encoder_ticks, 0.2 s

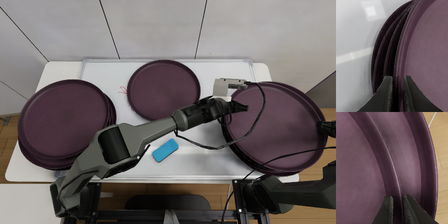R joints -65 90 -60 26 57 -62, 202 -558 159, 39 2 -92, -26 -96 -13, 9. L joints -63 131 -113 18 36 -61, 307 -231 157, 43 -53 -73, -34 -85 41, 7. Camera -1 -2 761, 42 -1 -91, -2 -100 0
1307,3072,1362,2343,2702,1343,9,1327,3542,757,2251,2456,1354,7

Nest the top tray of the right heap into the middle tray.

1417,2988,1420,2360,2670,1429,0,1391,3449,884,2236,2390,1424,0
